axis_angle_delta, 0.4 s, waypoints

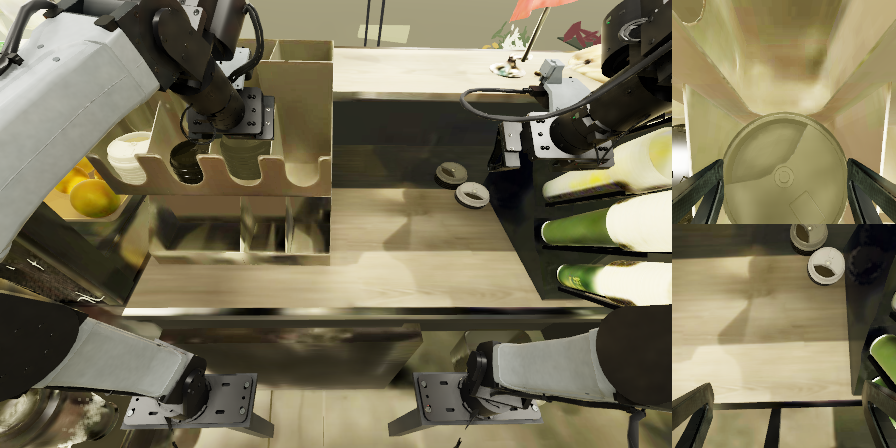R 276 -299 303, 47 -1 -88, -1 -100 0, 98. L 353 162 309, 65 1 -76, 0 -100 -1, 81. Camera -79 13 568, 65 -2 -76, -1 -100 2

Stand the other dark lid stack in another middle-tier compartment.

right position: 0.0 0.0 0.0; rotation: 0.08 -0.99 -0.09 0.1
left position: -0.4 0.1 -0.1; rotation: -0.12 -0.22 -0.97 0.6; gripper: 7.5
